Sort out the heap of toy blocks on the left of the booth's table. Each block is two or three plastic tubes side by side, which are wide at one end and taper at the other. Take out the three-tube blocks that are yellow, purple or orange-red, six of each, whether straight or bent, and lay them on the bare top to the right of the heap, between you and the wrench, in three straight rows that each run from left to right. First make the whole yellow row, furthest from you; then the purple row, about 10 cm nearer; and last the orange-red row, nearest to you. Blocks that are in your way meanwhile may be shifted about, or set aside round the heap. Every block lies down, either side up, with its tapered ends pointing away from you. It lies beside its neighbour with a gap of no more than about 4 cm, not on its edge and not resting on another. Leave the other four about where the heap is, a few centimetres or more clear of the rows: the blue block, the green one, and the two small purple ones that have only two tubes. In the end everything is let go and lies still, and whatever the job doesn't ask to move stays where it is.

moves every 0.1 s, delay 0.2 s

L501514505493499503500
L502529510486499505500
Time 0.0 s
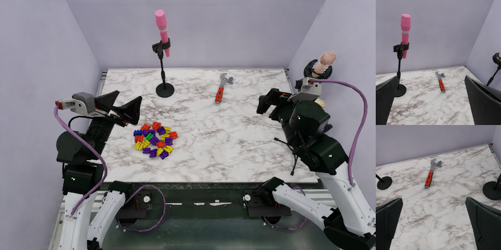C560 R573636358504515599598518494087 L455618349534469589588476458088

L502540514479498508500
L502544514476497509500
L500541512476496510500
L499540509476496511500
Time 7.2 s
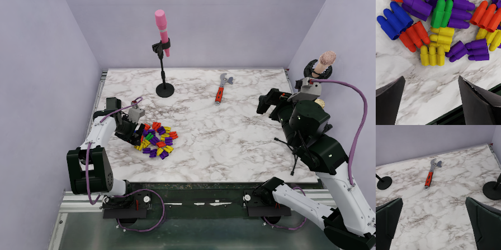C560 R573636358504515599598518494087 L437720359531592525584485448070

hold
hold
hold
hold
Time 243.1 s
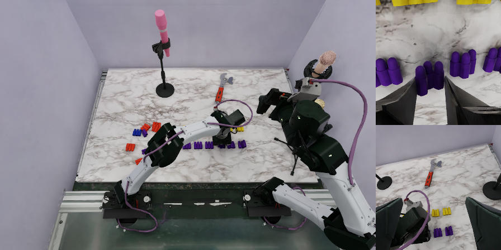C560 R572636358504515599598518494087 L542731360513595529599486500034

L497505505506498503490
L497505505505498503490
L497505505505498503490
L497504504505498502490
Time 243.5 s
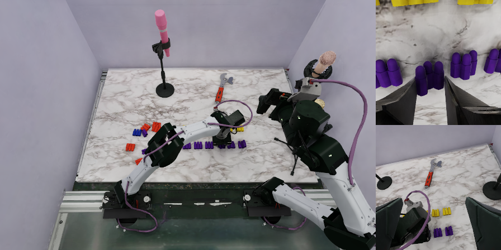C560 R572636358504515599598518494087 L542732360513595530599486500034

L497503503504498502490
L498502502502498501490
L500497503
L501497502
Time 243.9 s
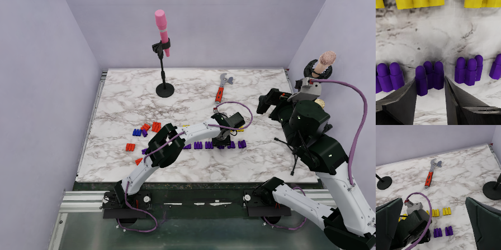C560 R572636358504515599598518494087 L541734361510594533599489501034

L501497502
L501497501
L501497501
L501497501
L501497501
L501497501
L501497501
L502497500
L502497500
L502497500
L501498500
hold
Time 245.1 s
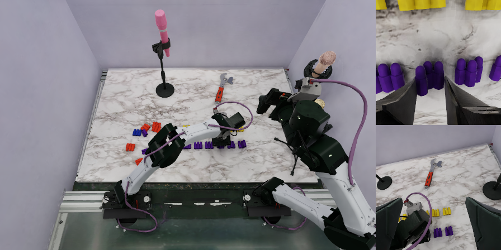C560 R572636358504515599598518494087 L541733361510593534599489501034

hold
hold
L500499499500501500514
L500499499500501500513
L500499499500501500511
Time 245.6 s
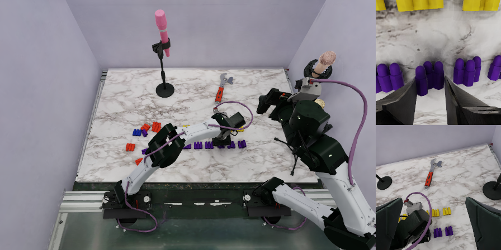C560 R572636358504515599598518494087 L542733361510593534599489501034

hold
L501496501
L503492502
L502487502
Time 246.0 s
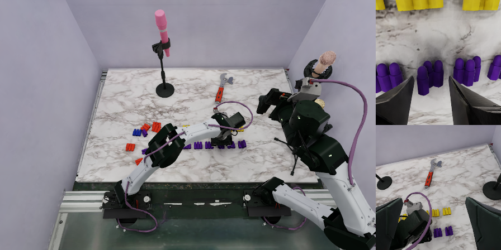C560 R572636358504515599598518494087 L542733361510594534599489501045

L500485501
L494483498499500503500
L491478496498500504500
L477478498499501504512
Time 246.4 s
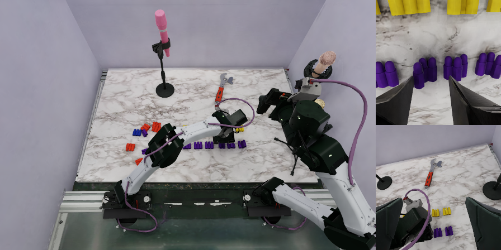C560 R572636358504515599598518494087 L544728362513593535599486501045

L464480500501502504512
L454485501501503504509
L450483507504504502500
L455481513507506499500
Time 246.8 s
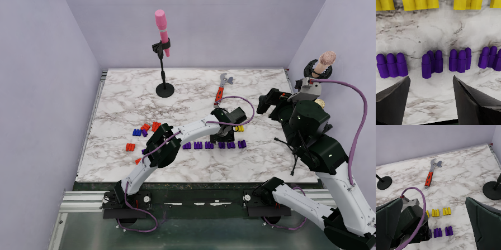C560 R572636358504515599598518494087 L536725361508594533600491500057

L457486513508507500500
L458490513509508500500
L458493514509509501500
L457494514510509501500
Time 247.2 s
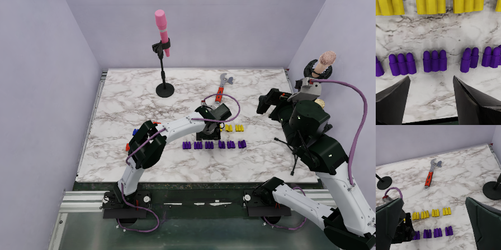C560 R572636358504515599598518494087 L522721363509593536600492496057

L456492516510508502500
L456492516511508501500
L457492516511509502500
L456494516511509503500
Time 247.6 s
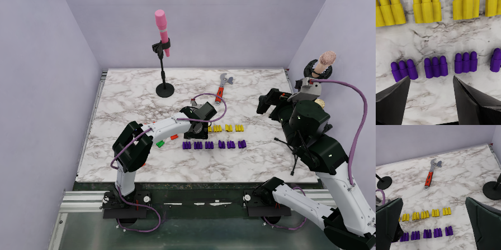C560 R572636358504515599598518494087 L508721366509591540599494490057

L456494516511509503500
L457495515511509503500
L456495514510509503500
L457495514510509503500
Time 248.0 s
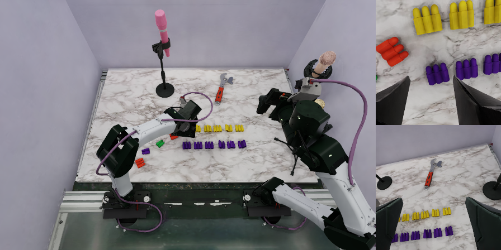C560 R572636358504515599598518494087 L493720369509588546599498484057

L458496514510510503500
L458497513510510503500
L459498512509510503500
L463497512508509503500
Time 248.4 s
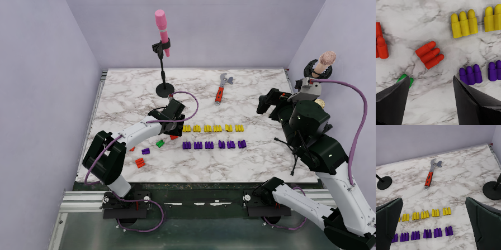C560 R572636358504515599598518494087 L478719373509585552598502479057

L474498510507508502500
L480501509506508502500
L484504507506507502500
L485506507505506501500
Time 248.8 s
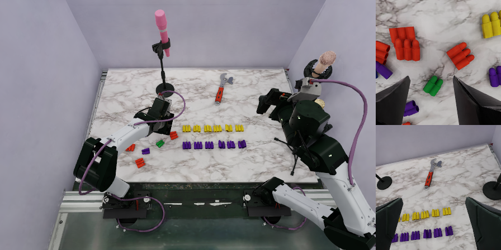C560 R572636358504515599598518494087 L468718376509582556597507475057

L485505507505505501500
L489502507505504500500
L491501506505504500500
L493501505505504500500
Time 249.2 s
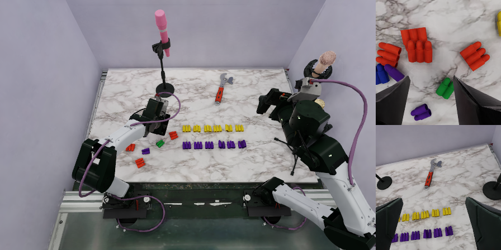C560 R572636358504515599598518494087 L463720377509582557595509472057

L492502505504503500500
L492502505504503500500
L494502504504503500500
L496502503503502500500
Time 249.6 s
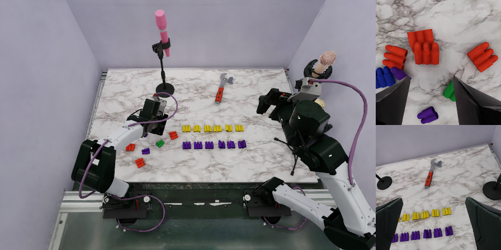C560 R572636358504515599598518494087 L460721378510581558595510470057

L499501502503502499500
L499500502503502499500
hold
hold
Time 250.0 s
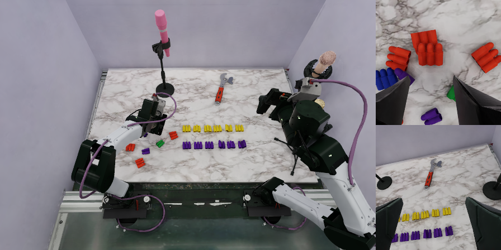C560 R572636358504515599598518494087 L460721379510580559595510469057

hold
hold
L501498501
hold
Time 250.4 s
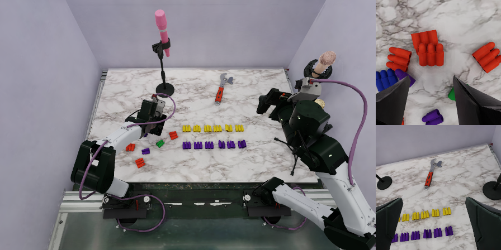C560 R572636358504515599598518494087 L459721379512579560594510468057

hold
hold
hold
L500510502
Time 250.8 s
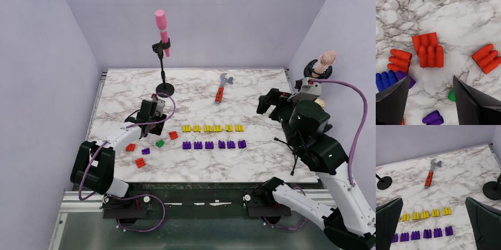C560 R572636358504515599598518494087 L459721379512579561594510468057

L499518505499500501500
L499517505
L499521507
L500522507
L500521507
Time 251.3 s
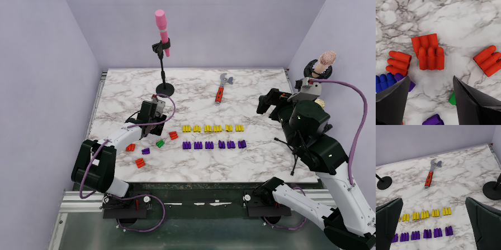C560 R572636358504515599598518494087 L459723380512578561594511468057

L500521505
L500518505
L500516505
L500517505
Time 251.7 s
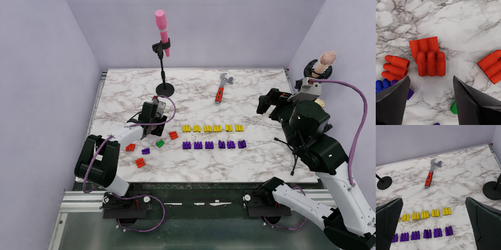C560 R572636358504515599598518494087 L459728382512578561594511468057

L500517504
L499515502
L499514501
L499512501
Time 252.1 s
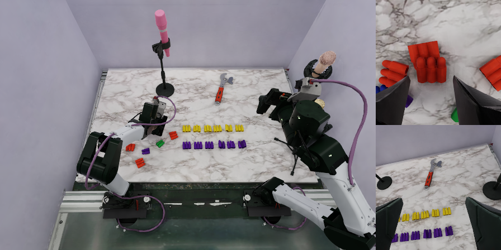C560 R572636358504515599598518494087 L460730383512578562594511468057

L499512501
L499511500
L499511499
L499510499497499501500
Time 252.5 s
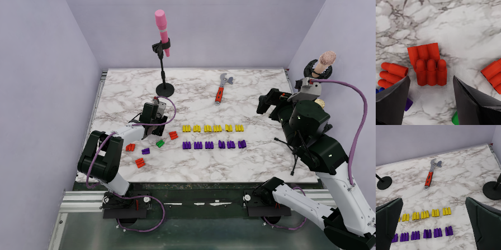C560 R572636358504515599598518494087 L460730384512577562594511468057

L499510499
L499509498
L499505499
hold
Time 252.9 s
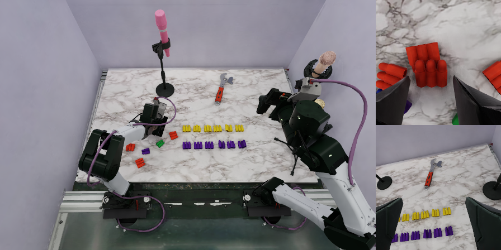C560 R572636358504515599598518494087 L459733383511579560594511468057

hold
hold
L500499501500500500469
L501499501500500500469
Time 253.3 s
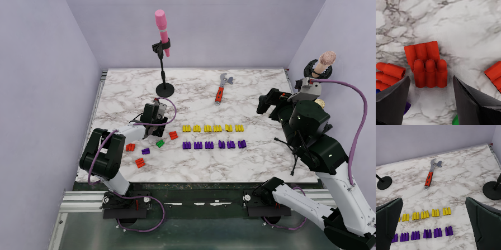C560 R572636358504515599598518494087 L459733383511579560594511468057

L501499501500500500477
L501499501500500500487
L500499501500500500487
L500499501500500500487
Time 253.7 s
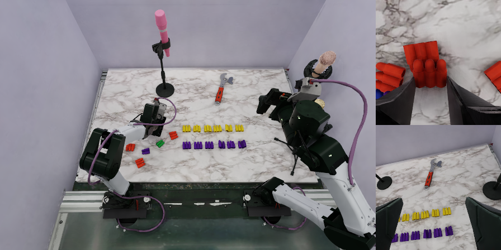C560 R572636358504515599598518494087 L459733383511579560594511468039

L501495500
L500491500
L500484499
L500477499
L505467493500499500490
L510458488500498499490
L519461477498496498490
L527471468495494498490
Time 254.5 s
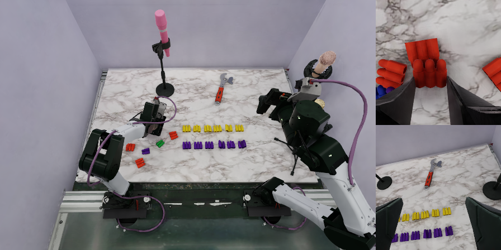C560 R572636358504515599598518494087 L459729382511580558594510469039

L529483460491493499490
L527492457489491499490
L524493458489488499490
L524492459490487499490
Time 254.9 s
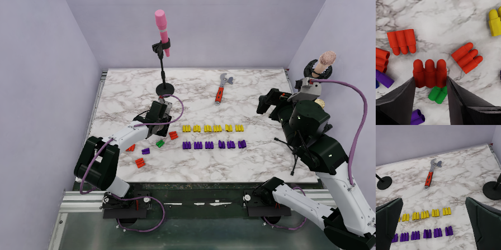C560 R572636358504515599598518494087 L470723373511584554595506470040

L525490460490487499490
L525491461490486500490
L524494460490486500490
L523498460489486502490
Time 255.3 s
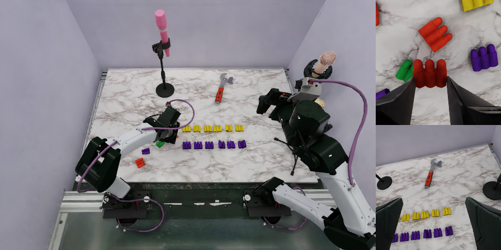C560 R572636358504515599598518494087 L480722362510588546597501477040

L521501458488486503490
L521501459488486504490
L521502459489486504490
L520504460490486504490
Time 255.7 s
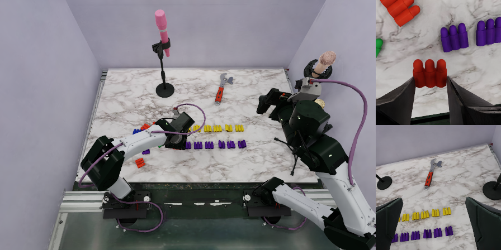C560 R572636358504515599598518494087 L492722349507593536599498487040

L518506462491487504490
L512511468492489504490
L507513476494491504490
L503513482495493504490
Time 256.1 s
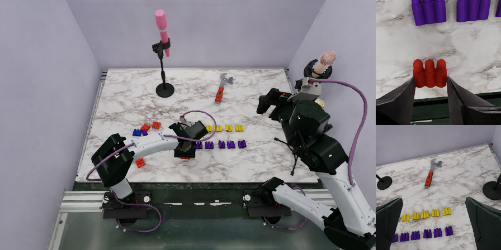C560 R572636358504515599598518494087 L499724340503596529600498495040

L500513488497495503490
L498512491498497502490
L497509493
L495511493
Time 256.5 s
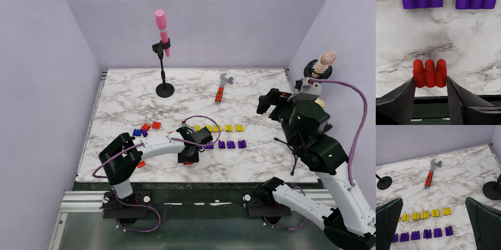C560 R572636358504515599598518494087 L501728337500596527600499501039

L494513492498500503490
L493513492498501504490
L493513492498501504490
L493513492498501503490
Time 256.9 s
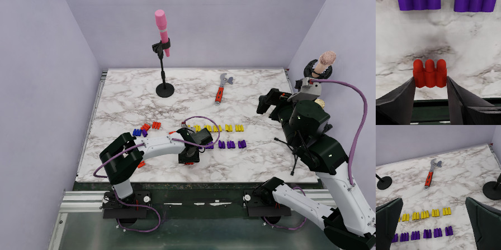C560 R572636358504515599598518494087 L502730338501596527600498502039

L493512492498501503490
L493511492498501503490
L494509492498501503490
L493507492498501503490
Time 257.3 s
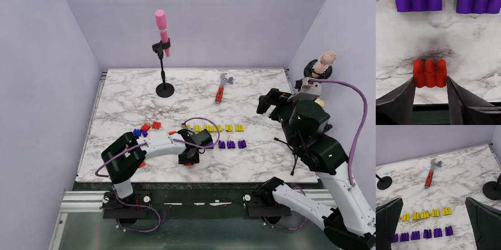C560 R572636358504515599598518494087 L502732338501596527600498502040

L492506492498501504490
L492505492498501504490
L492505492498501504490
L492505492498501504490
